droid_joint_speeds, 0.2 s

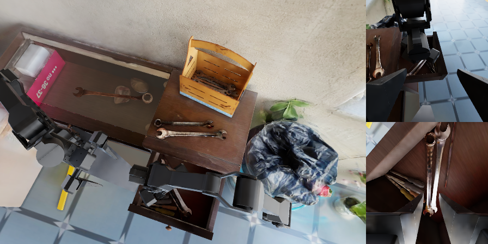R joints -3 127 85 -50 0 43, -30 0 -30, 0 -4 -100, 78 -62 2, 26. L joints -20 35 37 -45 -16 -14, -57 174 177, -7 -76 -65, -99 11 -1, 86. Camera -97 -82 881, 35 11 -93, 31 -95 0

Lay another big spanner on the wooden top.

[0.02, 0.42, -0.19, 0.59, 0.01, 0.02, 0.70, 0.00, 0.00, 0.00, 0.00, 0.00, 0.00, 0.00]
